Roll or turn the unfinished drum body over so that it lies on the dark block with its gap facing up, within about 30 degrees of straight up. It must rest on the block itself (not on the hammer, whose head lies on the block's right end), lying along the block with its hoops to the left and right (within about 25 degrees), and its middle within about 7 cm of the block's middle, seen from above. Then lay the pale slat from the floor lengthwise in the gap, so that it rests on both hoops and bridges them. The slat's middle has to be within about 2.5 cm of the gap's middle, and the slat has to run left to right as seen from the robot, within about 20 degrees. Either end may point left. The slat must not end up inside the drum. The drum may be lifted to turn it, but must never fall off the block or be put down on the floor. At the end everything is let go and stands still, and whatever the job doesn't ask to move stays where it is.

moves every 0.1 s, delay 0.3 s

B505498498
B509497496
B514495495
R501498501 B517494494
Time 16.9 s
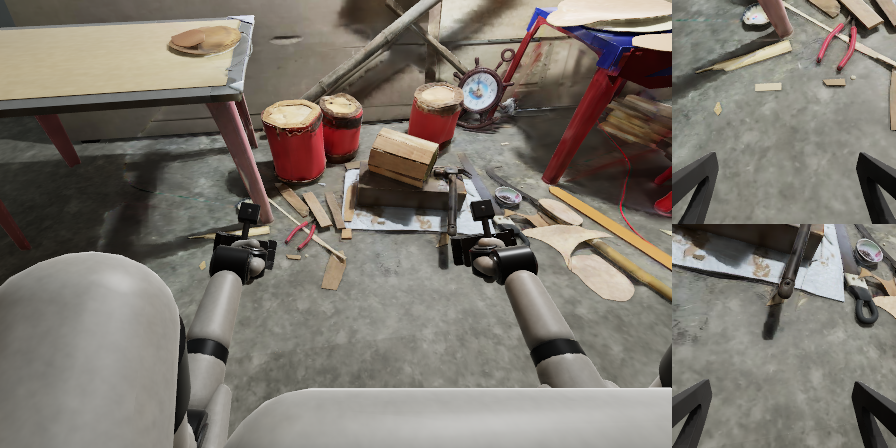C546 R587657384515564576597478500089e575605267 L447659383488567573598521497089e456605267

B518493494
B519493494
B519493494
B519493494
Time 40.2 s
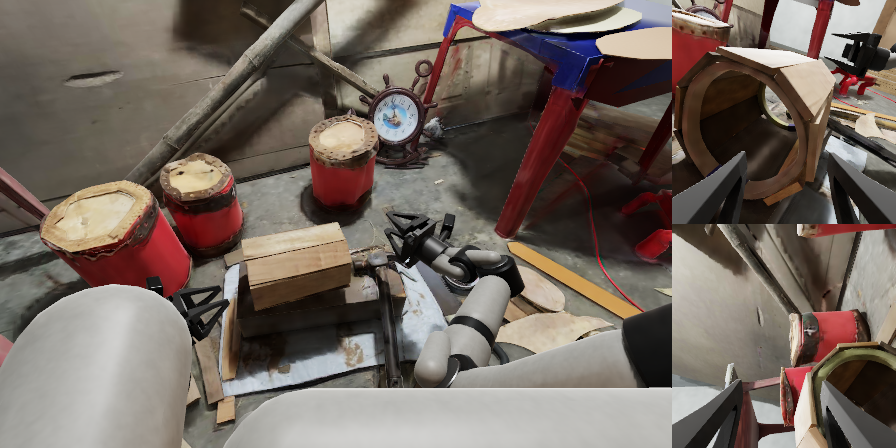C545 R529631383436503576501600496049e532598279 L442650345580492560556472422052e443602253

R512507495498505499500 L502503500502502497500e498497515
R510502497499505500500 L506503499502503497500
R509502497499505500500e498507493 L505502500502502498500e500497517
R510504496498505500500e499511492 L504501502502502498500e496502507
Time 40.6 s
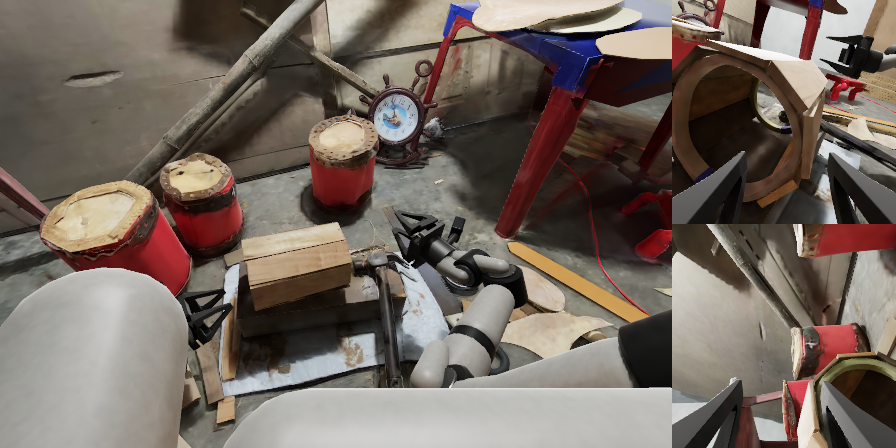C545 R532630382440503580499600496049e530598276 L443651344582488557552472419052e442600260

R509507495498503499500 L503502501502503498500
R508506497499503499500 L499504498502502499500
R503506497 L500505498
R502506496 L501503498
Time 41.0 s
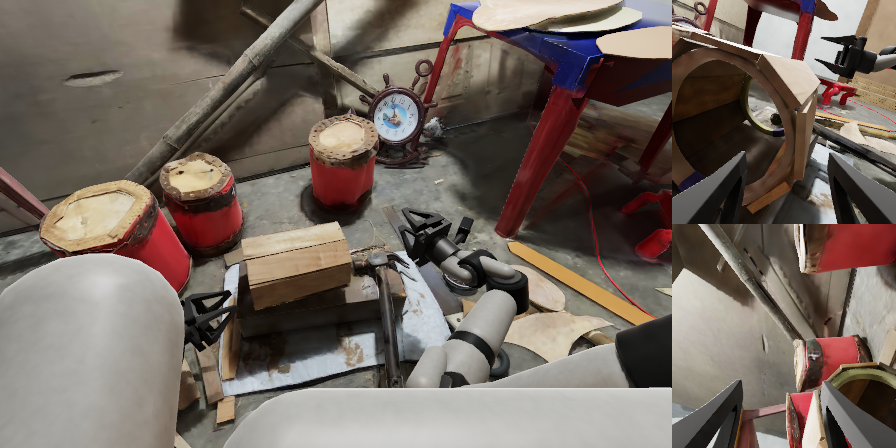C545 R537628382446503584499600496049e529599275 L445651345583484554549473417052e442599264

R502506497
R501505497 L498498501
R501505497
R501505497
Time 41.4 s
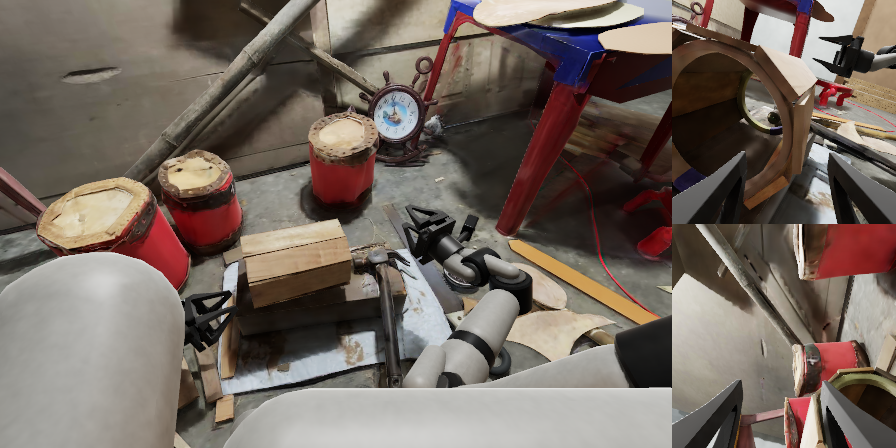C546 R534630378447502585499600497049e525603270 L442655339583484554549472417052e438602260

R500504498
R501503498
R501502499
R501502499
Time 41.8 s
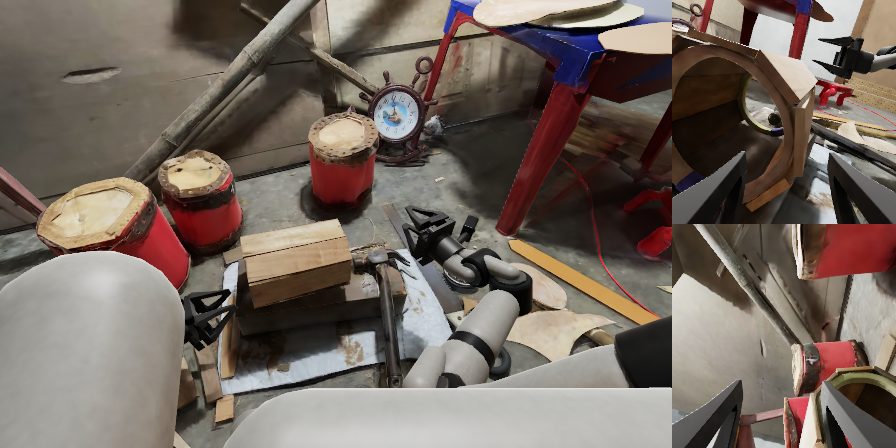C546 R534631378447503585499600496049e525603270 L442655339583484554548473417052e438601260

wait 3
L508501502499507502500
L515501504498514504500
L519500507499516505500
R499502501 L519501508499515504500
L513504504498509502500
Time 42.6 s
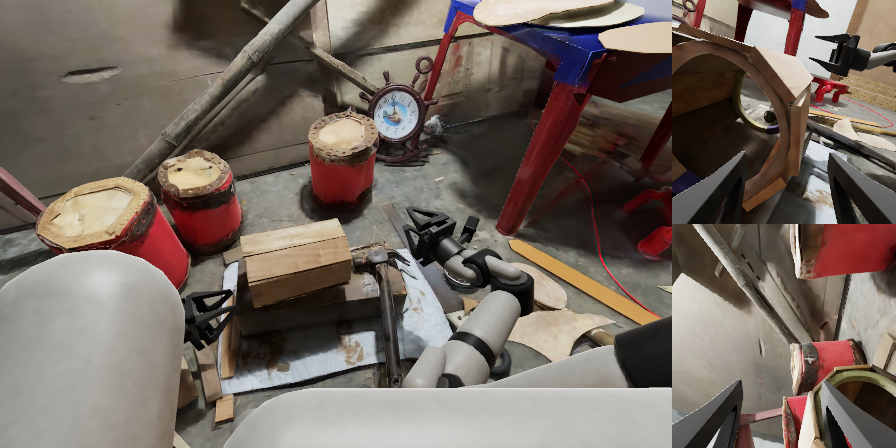C546 R535631377447504585500600495049e525604270 L445654340588486546541472413052e436601261

L511505503499503501500
L510504503
R500496500 L513504503e500499501
R500497500 L511504502e500498502
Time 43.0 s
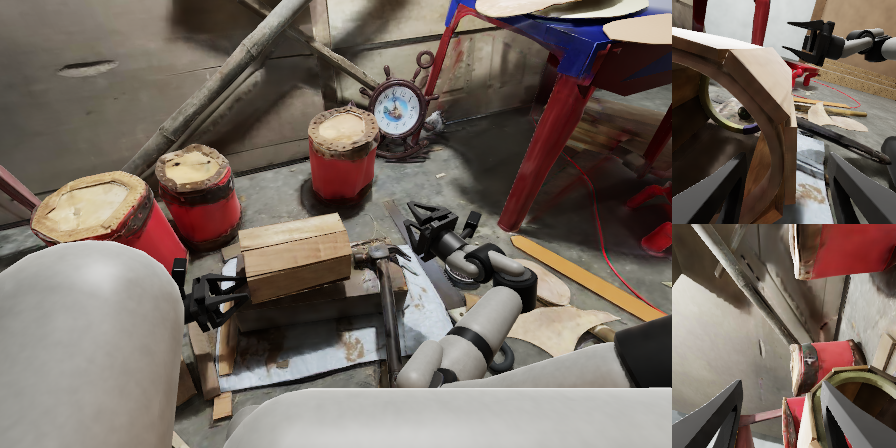C547 R541627378448503585499600496049e528601272 L457648344594489533529473408052e439597264

L506501504
L502499506
L504498506
L507499505
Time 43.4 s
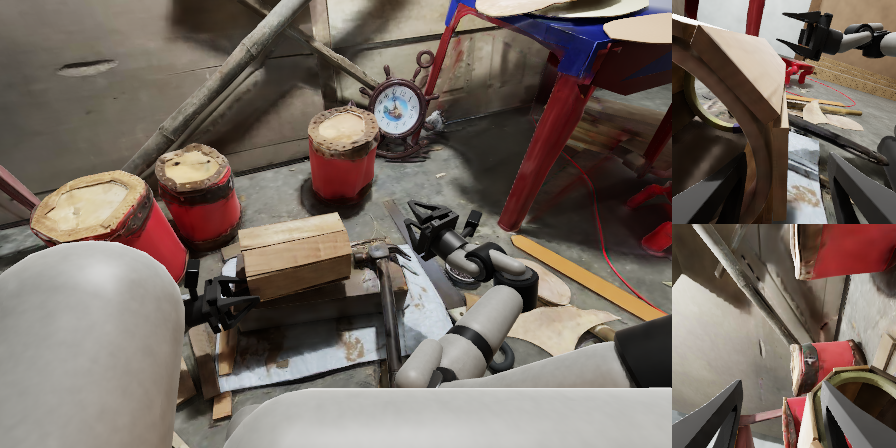C547 R541626378448503585499600495049e528601272 L462650343594490532528471408052e439596264

L507500504
L504501502500500501460
L501502501500500501460
L500502501500499500463
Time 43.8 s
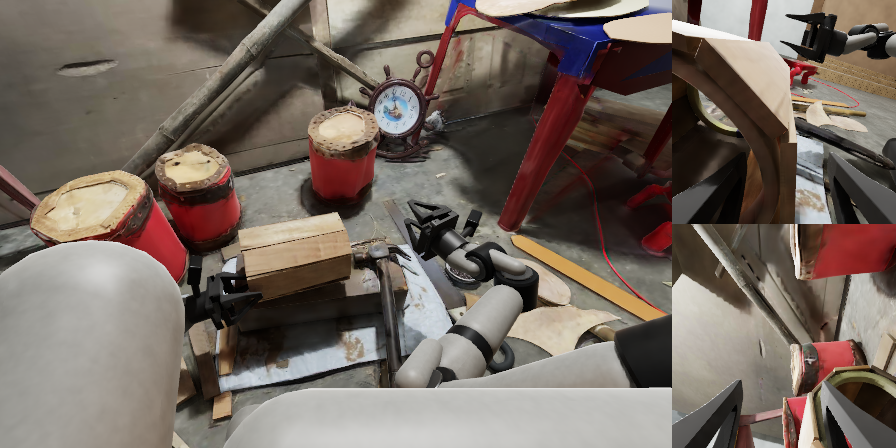C547 R541626378448503585499600495049e528601272 L464649345594490532529472408052e439596264

L500502501500500500479
L500502501500499500479
L501502501499499501479
hold
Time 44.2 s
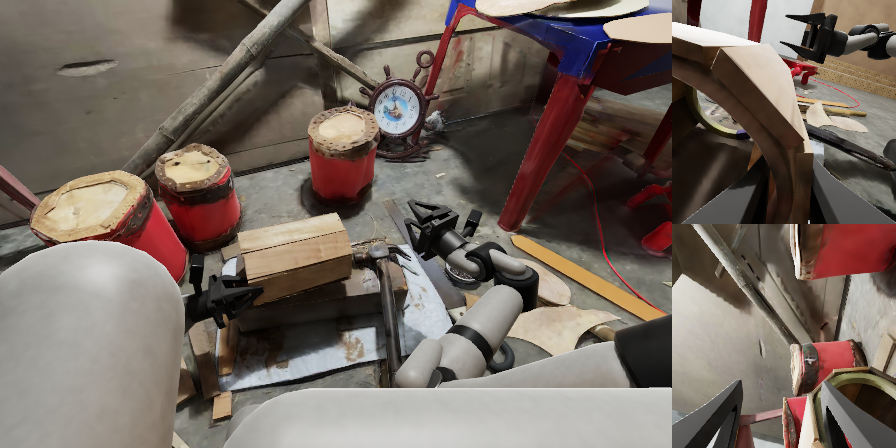C547 R541626378448503585499600495049e528601272 L464648345594490532528473408022e439596264

hold
hold
hold
hold
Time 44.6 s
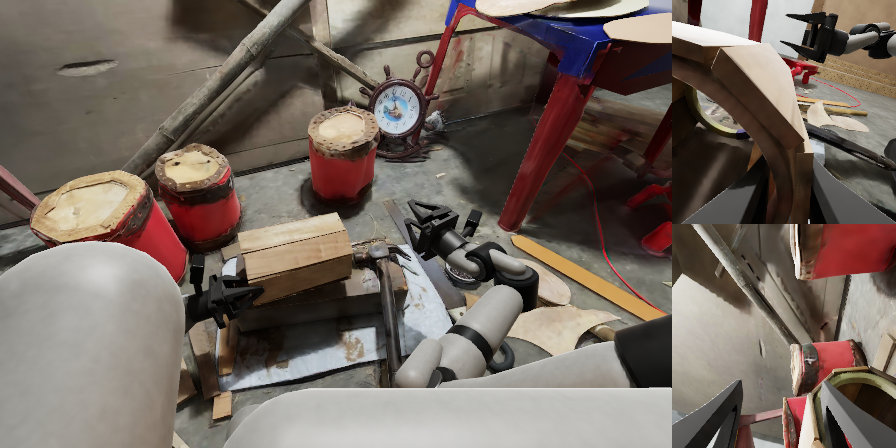C547 R541626378448503585499600495049e528601272 L464649345594490533529473408022e438596264

hold
hold
hold
hold
hold
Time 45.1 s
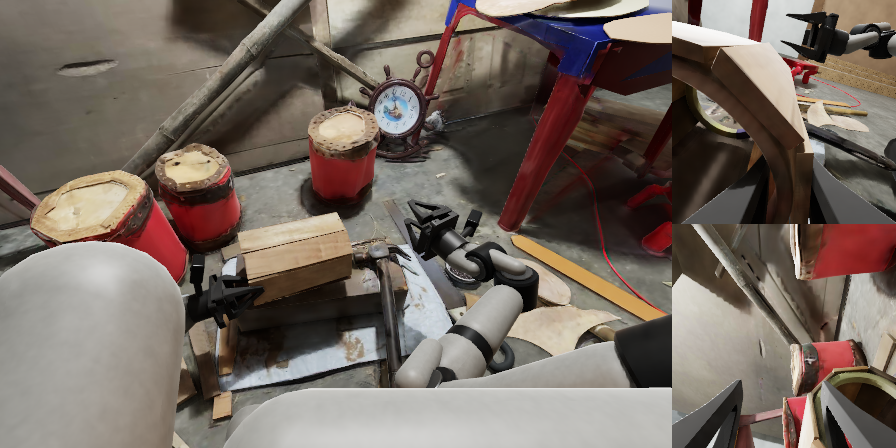C547 R541626378448503585499600495049e528601272 L464649346594490533529473408022e438596263

L499489500
L500476500499500499490
L499471499492500496490
L498473500486499493490
L498475501484498492490
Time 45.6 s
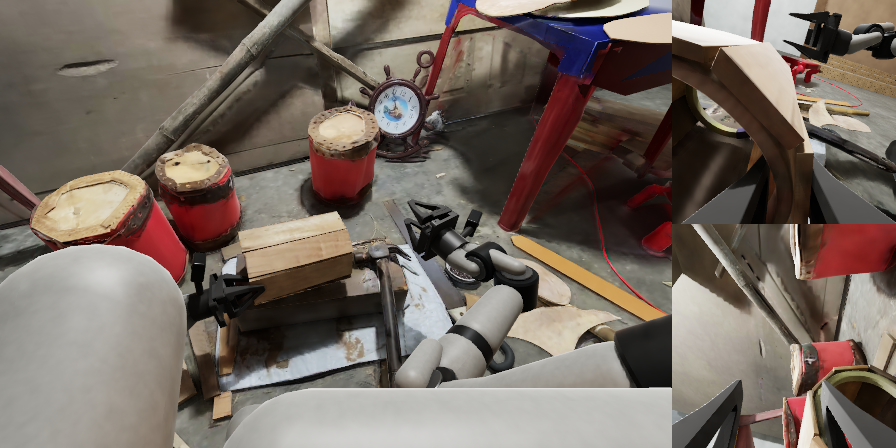C547 R541626378448503585499600495049e528601272 L465646346594492534530470410022e434594260

L501475501485499491490
L502475503485499491490
L501475505486499491490
L500476506486499491490
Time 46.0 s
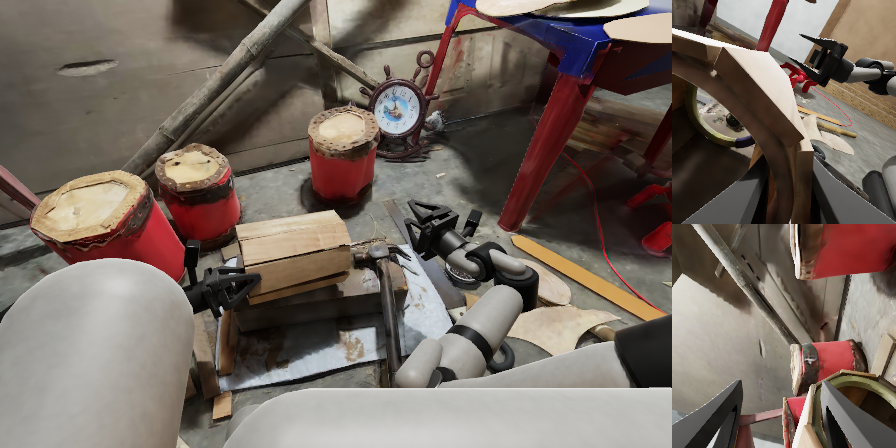C547 R541626378448503585499600495049e528601272 L464638346591493540530446421022e425586254

L500476508486499490490
L501477509486499489490
L501478510486498489490
L501478511487498489490
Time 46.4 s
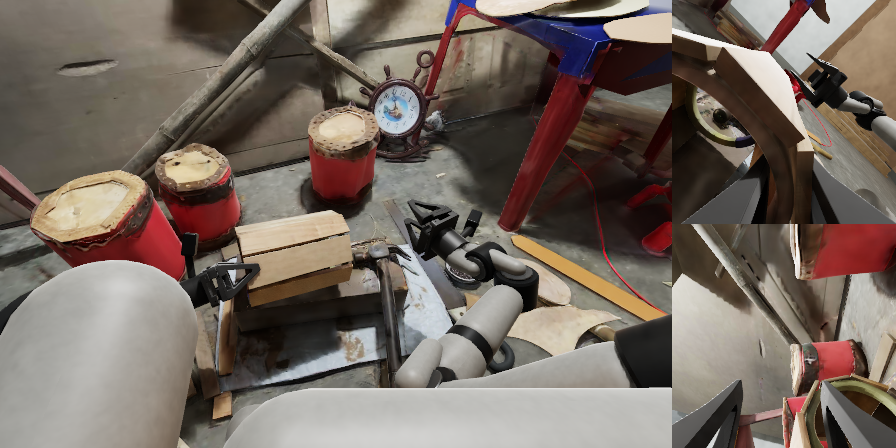C547 R541626378448503585499600495049e528601272 L464633348589495545527425440022e420580254

L500479511487498488490
L500479512487498488490
L498481513487498488490
L497481514487497488490
